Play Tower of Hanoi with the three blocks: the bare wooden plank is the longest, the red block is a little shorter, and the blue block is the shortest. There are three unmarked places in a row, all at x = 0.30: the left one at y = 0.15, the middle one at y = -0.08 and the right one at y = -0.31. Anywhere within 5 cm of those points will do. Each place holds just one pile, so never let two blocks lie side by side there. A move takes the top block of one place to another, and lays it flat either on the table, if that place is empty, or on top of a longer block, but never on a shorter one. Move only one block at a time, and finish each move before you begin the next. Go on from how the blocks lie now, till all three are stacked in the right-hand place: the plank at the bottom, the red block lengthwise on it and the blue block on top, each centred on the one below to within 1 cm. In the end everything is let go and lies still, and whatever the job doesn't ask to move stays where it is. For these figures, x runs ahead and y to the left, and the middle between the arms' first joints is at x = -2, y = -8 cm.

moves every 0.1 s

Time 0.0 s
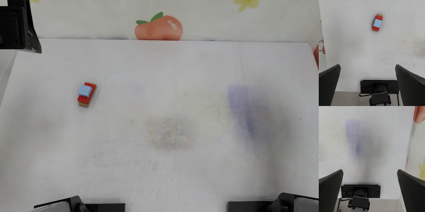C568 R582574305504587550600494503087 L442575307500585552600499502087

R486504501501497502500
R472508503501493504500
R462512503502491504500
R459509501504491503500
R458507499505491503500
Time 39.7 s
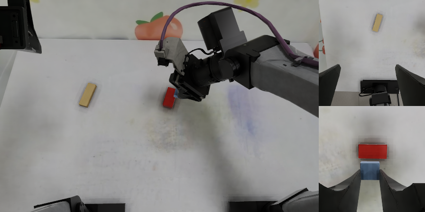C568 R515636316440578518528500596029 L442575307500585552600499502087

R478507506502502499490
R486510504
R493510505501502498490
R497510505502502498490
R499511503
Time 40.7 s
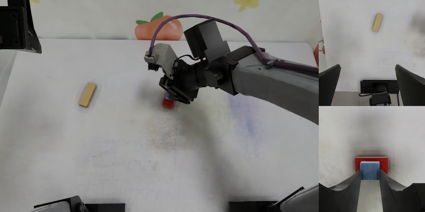C568 R511644318440577520531499595029 L442575307500585552600499502087

R499506499
R499504500
R499503500
R500503500
R499503500
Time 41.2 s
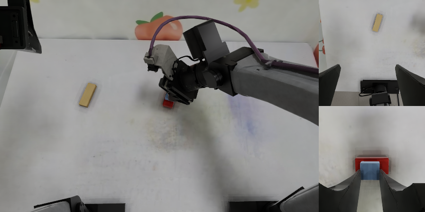C568 R510644317440578520531499595029 L442575307500585552600499502087

R500503500
R500502500
hold
hold
hold
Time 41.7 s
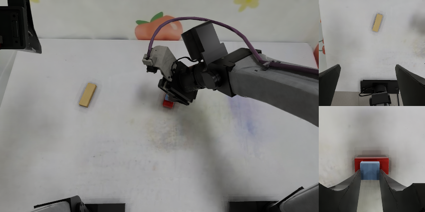C568 R510645317441578521531498595029 L442575307500585552600499502087

R500503501
R501507502
R501506501
R502504500
R501500501500500500524
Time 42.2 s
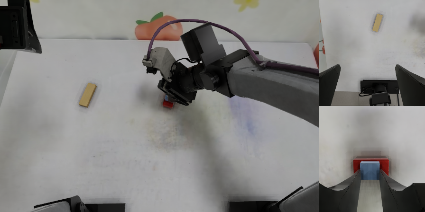C568 R510646318442578520531498595030 L442575307500585552600499502087

R501500501500499500524
R501500501500499500521
hold
hold
hold
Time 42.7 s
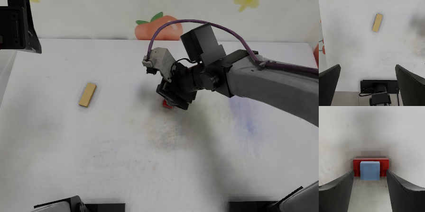C568 R510647318442579520530498595052 L442575307500585552600499502087

hold
R499485500500500501516
R499471500500500501516
R488461504502500502509
R477454509505500503500
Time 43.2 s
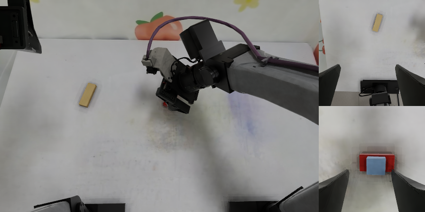C568 R510644316444581515529502596068 L442575307500585552600499502087

R466456512507501504500
R460464509506501504500
R459474507504503503500
R460483506501504501500
R461492505500504500508
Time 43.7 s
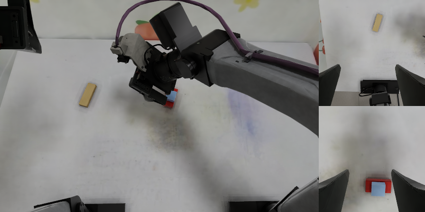C568 R494634318440578518526498596070 L442575307500585552600499502087

R461495505500504499508
R461494506500504500508
R460493507500505500505
R460494506500505500507
R460494506501505500500
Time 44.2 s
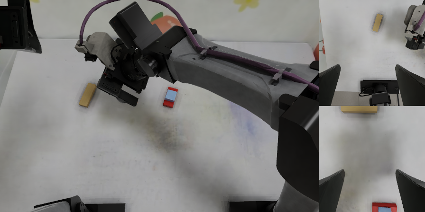C568 R477635319441579517526498596083 L442575307500585552600499502087

R460495506501504500506
R460496506501504500500
R460498506501504501500
R460499505501504501500
R473498504501504500500
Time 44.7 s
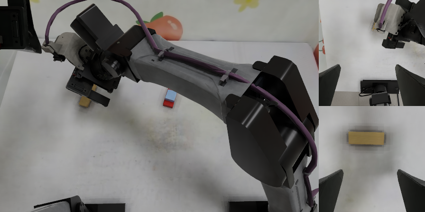C568 R461636319441579518526498596087 L442575307500585552600499502087

R476500504501504500500
R478500506501504501500
R476501506501504501500
R483501503500503500500
R487503502
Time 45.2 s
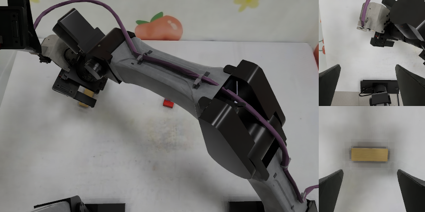C568 R454639320442579518527499596087 L442575307500585552600499502087

R490503503501503501500
R491503504502503501500
R490503504502503501500
R490503504502502501500
R489502505502502502500
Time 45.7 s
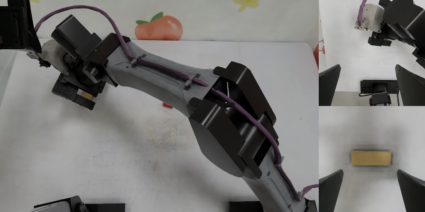C568 R452643320443580517528499596087 L442575307500585552600499502087

R489501505502502502500
R490499505502502502500
R491496504502502502500
R492494504502502502500
R492493505502503502500
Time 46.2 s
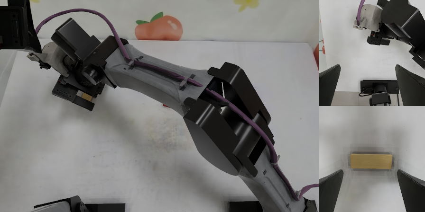C568 R451644320443580517527499596087 L442575307500585552600499502087

R492493505502503502500
R493494504502502502500
R495496502
R497497502
R499498502
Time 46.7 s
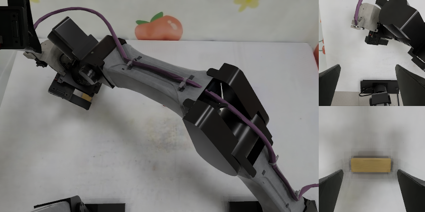C568 R450643320442579519529498596087 L442575307500585552600499502087

R499499501
hold
hold
R500506500
R500511499
R502515498
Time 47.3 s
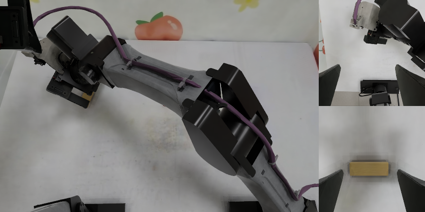C568 R448642322440577521529497596087 L442575307500585552600499502087

R504519496
R507519494498500497500
R508521493497500496500
R508520493497500496500
R507521494498500497500
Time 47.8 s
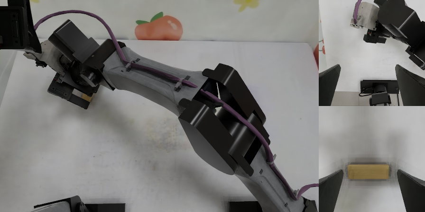C568 R448645322439577521529497596087 L442575307500585552600499502087

R507521494498500497500
R508519493497500497500
R508516494497500497500
R507513494497500497500
R507513494498500497500
R507513495498500497500
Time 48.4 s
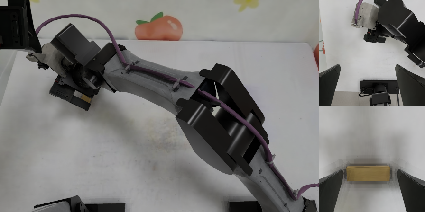C568 R448647322440577521530497595087 L442575307500585552600499502087

R507512494498500497500
R506509495498500497500
R504505497
R502503498
R502503498
R502502498
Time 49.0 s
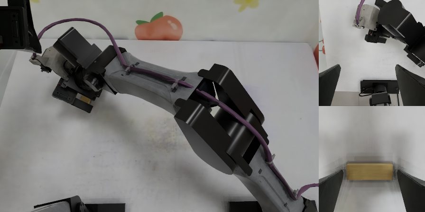C568 R449650321441578520529498596087 L442575307500585552600499502087

R502502499
hold
hold
hold
R500500500500500500460
R500500500500500500460
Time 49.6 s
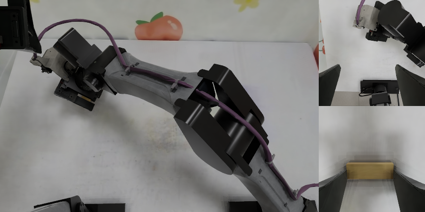C568 R449650320441579520529498596072 L442575307500585552600499502087

R500500500500500500460
R500500500500500500460
R500500500500500500460
R500485500
R500471500
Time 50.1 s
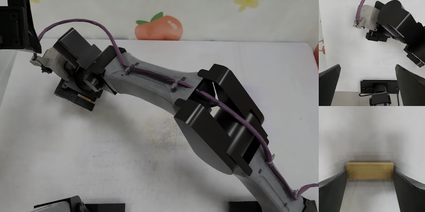C568 R450650320443580519529498596072 L442575307500585552600499502087

R509462502
R515455505503500504490
R526453506504499505490
R533450507505499506490
R537453511505499507490
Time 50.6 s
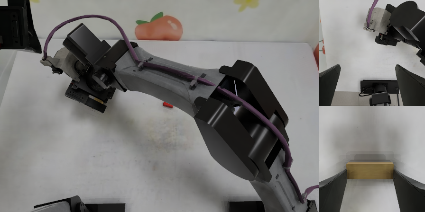C568 R461646317448584517530500595072 L442575307500585552600499502087

R536457510505499508490
R535463508505498508490
R535466506505497508490
R535467505505496508490
R535467506505496508490
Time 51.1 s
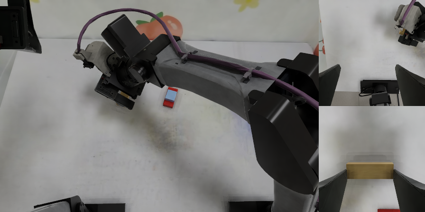C568 R480642318448583517532500595072 L442575307500585552600499502087

R535468506505496508490
R534469506506496508490
R534471506506496508490
R534472506506496508490
R535473506506496507490
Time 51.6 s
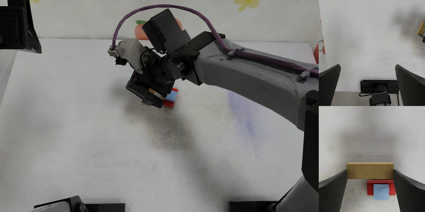C568 R498640318447583517533501594072 L442575307500585552600499502087

R535474505506496507490
R535475504506495507490
R536477502505495506490
R536479502505495506490
R536479502506495506490
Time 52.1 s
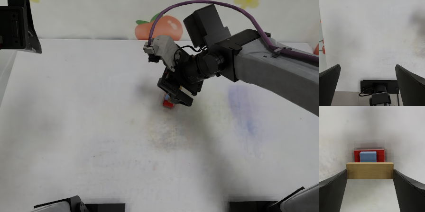C568 R515639318446582517533502594072 L442575307500585552600499502087

R536480503506495506490
R536480503507495506490
R536481503507495506490
R536481503507495506490
R536482504507494506490
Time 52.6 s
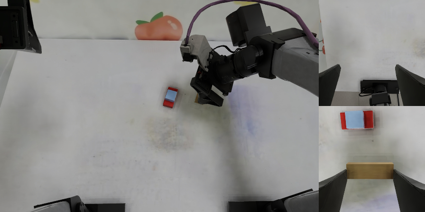C568 R533638318446582517534503594072 L442575307500585552600499502087

R536483504508494506490
R535484504508494506490
R535485504509494505490
R535486505509494505490
R535487506510494505490
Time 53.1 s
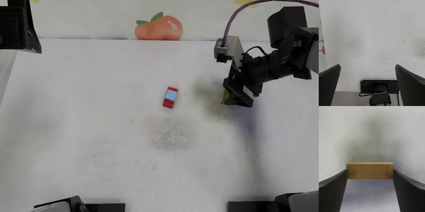C568 R551639317444581516533504594072 L442575307500585552600499502087

R535490507509495505490
R535493509509495504490
R522493511509495504490
R518497513509495503490
R516498514509495503490
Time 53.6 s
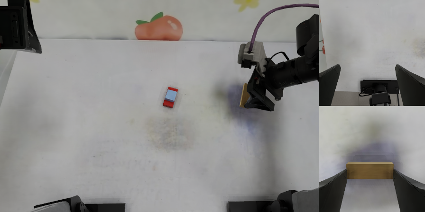C568 R564642316443581516531503595072 L442575307500585552600499502087

R518501513508497503490
R511502513508497503490
R504501513508498503490
R499501511507498504490
R499502508506499504490
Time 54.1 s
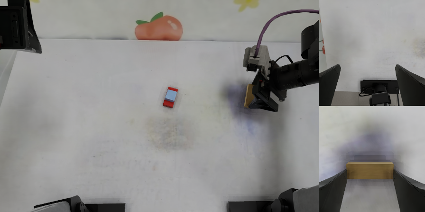C568 R567646317443580517530501596072 L442575307500585552600499502087

R498504505504499504490
R499503505504499504490
R499503506504500504490
R499503506504500503490
R498500505504500503490
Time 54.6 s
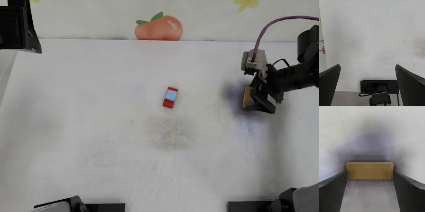C568 R567649317442580517529501596072 L442575307500585552600499502087

R499497505504500503490
R499495505504500503490
R499495505504500503490
R499495505504500503490
R499495505504500503490
R499495504504500503490
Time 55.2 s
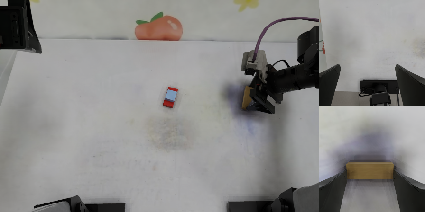C568 R567650318441579518529500596072 L442575307500585552600499502087

R499495504503500502490
R499496503
R499496503
R500496502
R500497502
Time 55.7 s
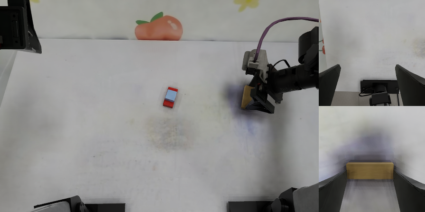C568 R567649318440578519529500596072 L442575307500585552600499502087

R501497502
R501497502
R501497501
R501497501
R501498501
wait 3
R500502500
R500504500
R500504500500500500517
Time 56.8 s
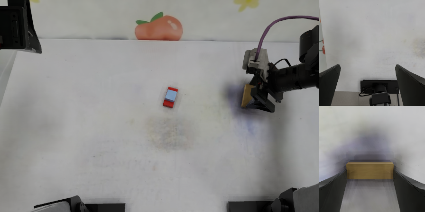C568 R567649319440578520529498596072 L442575307500585552600499502087

R500504499499500500517
R500504498499500500514
R500504498
R500504498
R500504497
R499490497
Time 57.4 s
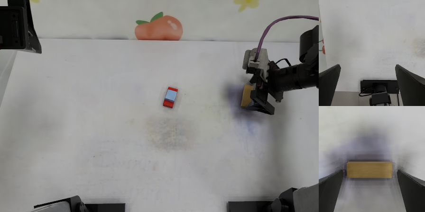C568 R567649319440578520529497596087 L442575307500585552600499502087

R499476497
R493465500
R487458509503500498500
R476464509503500497500
R465473505500501496500
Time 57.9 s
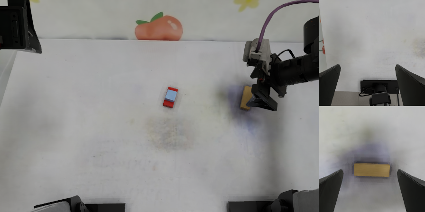C568 R562638318440578519528497596087 L442575307500585552600499502087

R461482502498502496495
R462487502498504496495
R463491503498505496493
R462493501497505496495
R461496499497505495493
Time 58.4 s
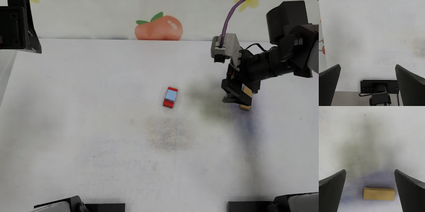C568 R544634318442580517525497597077 L442575307500585552600499502087

R461497499497506495495
R462497500498506495493
R463497501498506495495
R462497503498506495500
R461498505499506495500
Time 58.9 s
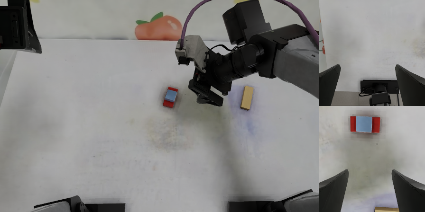C568 R527633317445582517526498597069 L442575307500585552600499502087

R474501507499506496500
R478505505498506496500
R478505506498505496500
R475504507499504496500
R480503506500504497500
